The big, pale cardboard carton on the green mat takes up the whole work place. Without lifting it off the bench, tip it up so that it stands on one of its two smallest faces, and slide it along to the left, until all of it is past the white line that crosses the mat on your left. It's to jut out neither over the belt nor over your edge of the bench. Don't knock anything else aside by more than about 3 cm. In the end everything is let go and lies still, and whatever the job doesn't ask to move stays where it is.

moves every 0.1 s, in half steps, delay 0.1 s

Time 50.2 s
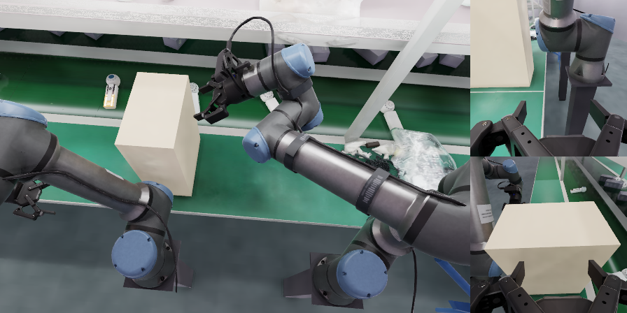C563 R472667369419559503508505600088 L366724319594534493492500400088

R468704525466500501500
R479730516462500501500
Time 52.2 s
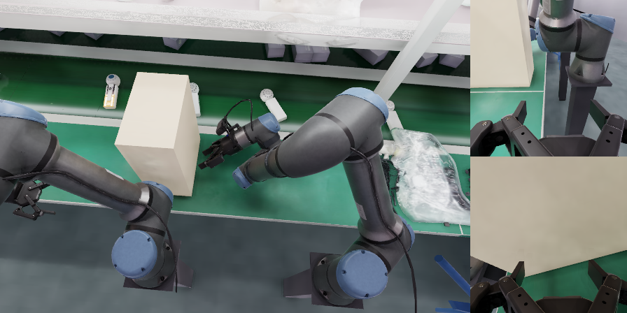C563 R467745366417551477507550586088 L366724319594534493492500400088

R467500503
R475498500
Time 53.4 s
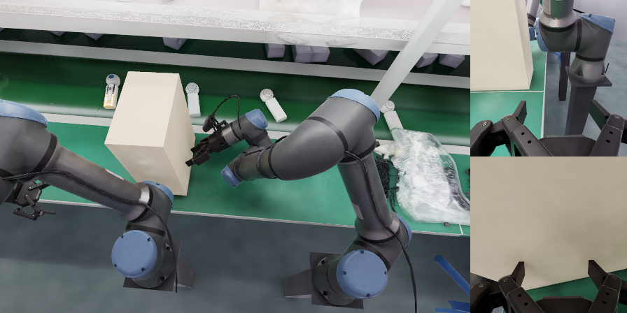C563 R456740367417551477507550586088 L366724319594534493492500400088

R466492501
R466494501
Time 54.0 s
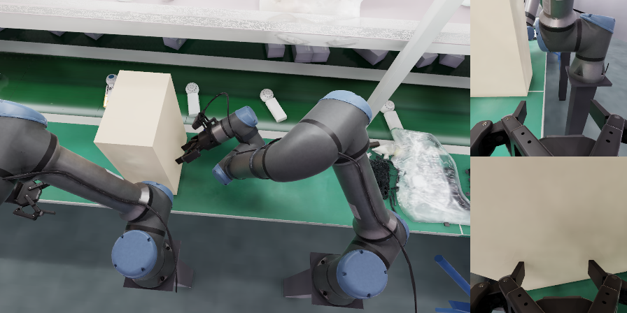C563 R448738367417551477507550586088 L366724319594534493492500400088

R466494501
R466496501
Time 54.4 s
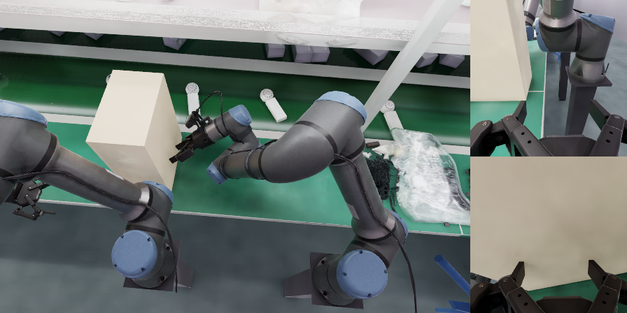C563 R442737368417551477507550586088 L366724319594534493492500400088

R472494500
R472496500
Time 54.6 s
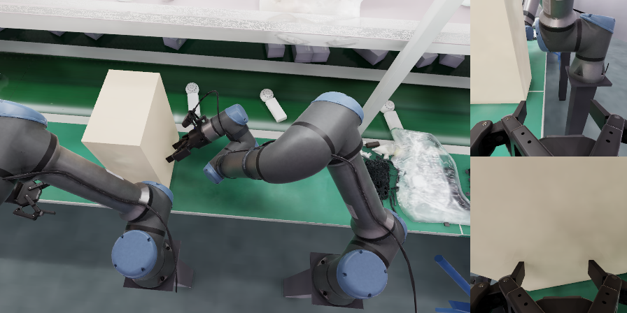C563 R439736368417551477507550586088 L366724319594534493492500400088

R470496501
R466494501
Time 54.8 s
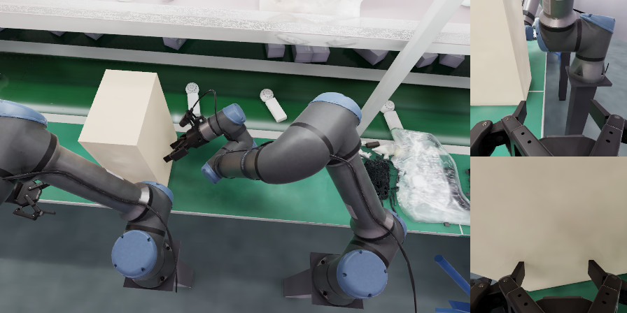C563 R437736368417551477507550586088 L366724319594534493492500400088

R466494501
R466496501
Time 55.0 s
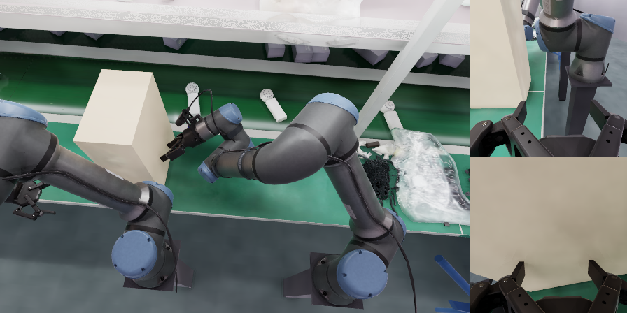C563 R434735368417551477507550586088 L366724319594534493492500400088

R466496501
R472496500
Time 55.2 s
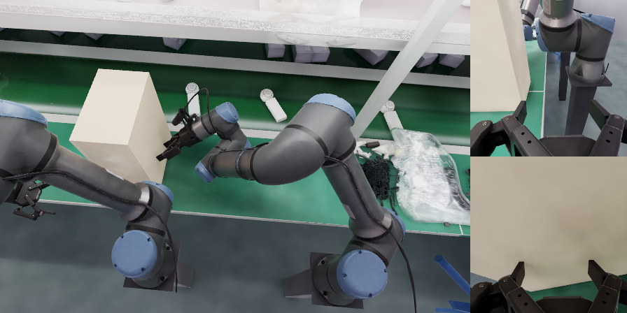C563 R431735369417551477507550586088 L366724319594534493492500400088

R472496500
R470496501
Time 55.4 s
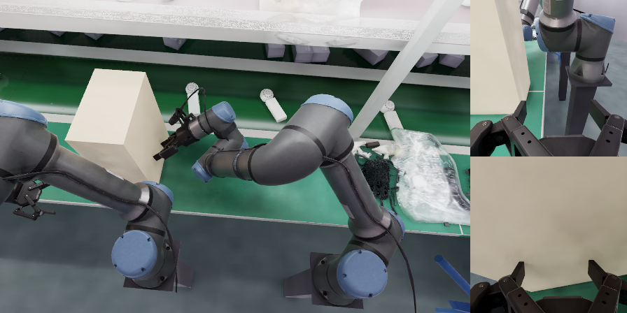C563 R429734369417551477507550586088 L366724319594534493492500400088

R466496501
R466496501
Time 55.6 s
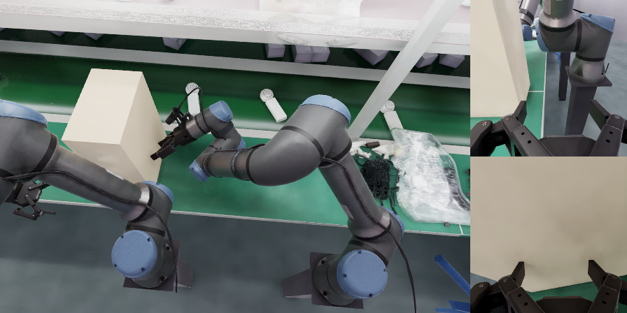C563 R426734369417551477507550586088 L366724319594534493492500400088

R465496499
R466496501
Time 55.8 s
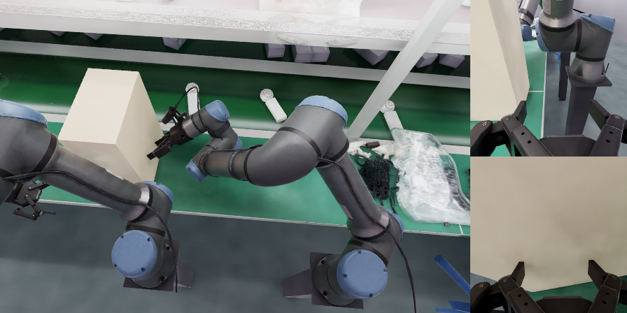C563 R423733369417551477507550586088 L366724319594534493492500400088

R472496500
R472496500
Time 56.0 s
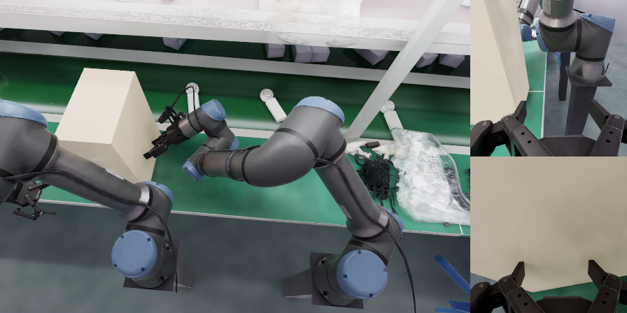C563 R420733370417551477507550586088 L366724319594534493492500400088

R471496498
R465496499
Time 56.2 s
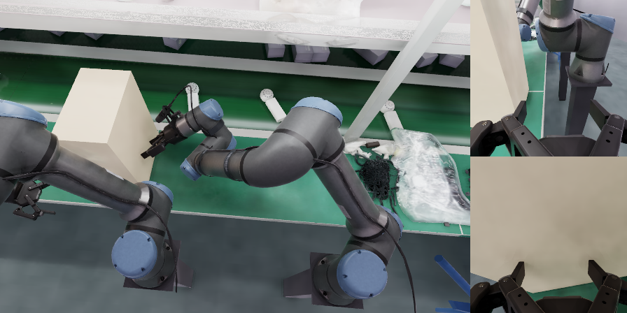C563 R418732370417551477507550586088 L366724319594534493492500400088

R466496501
R466498501
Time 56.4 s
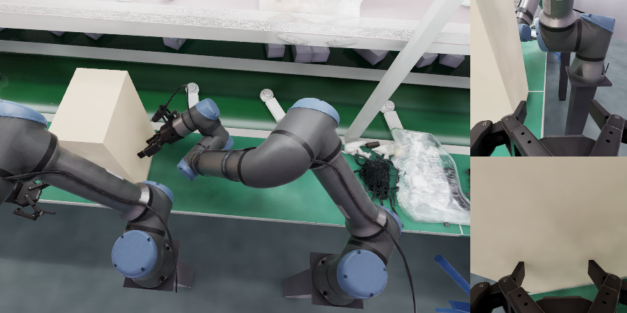C563 R415732370417551477507550586088 L366724319594534493492500400088

R466498501
R472498500
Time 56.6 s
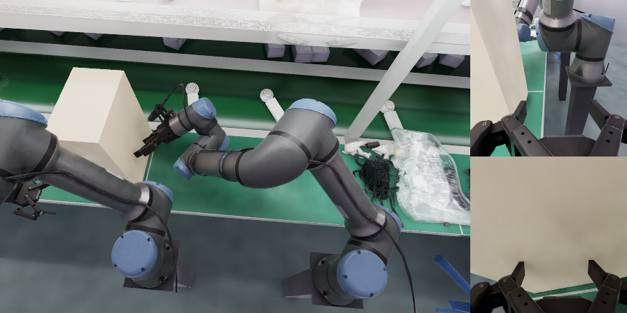C563 R411731370417551477507550586088 L366724319594534493492500400088

R477498499
R478500498
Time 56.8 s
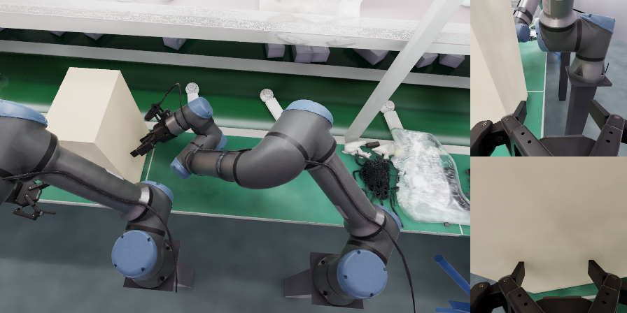C563 R410731370417551477507550586088 L366724319594534493492500400088

R481500499
R484500500
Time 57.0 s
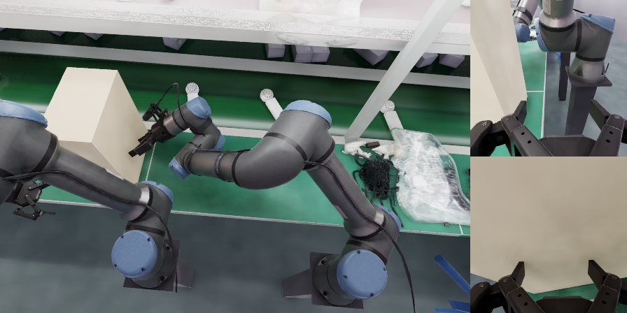C563 R408731370417551477507550586088 L366724319594534493492500400088

R492502498
R496504498
